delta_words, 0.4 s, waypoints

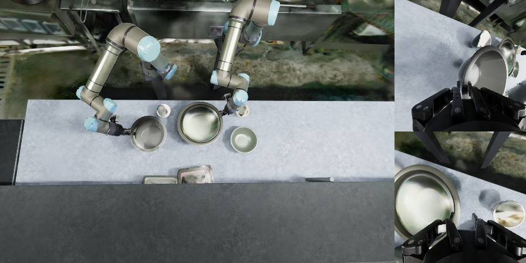R 250 1466 427, -13 99 -5, 93 14 35, 52. L -357 1446 286, 50 86 0, 86 -50 1, 22. Camera 1600, 4 98 21, 100 -4 0

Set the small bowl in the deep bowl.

R right 118 up 13 near 51 tipnear 2 tipleft 6 close 10 L right 126 up 88 away 33 tipaway 0 close 22
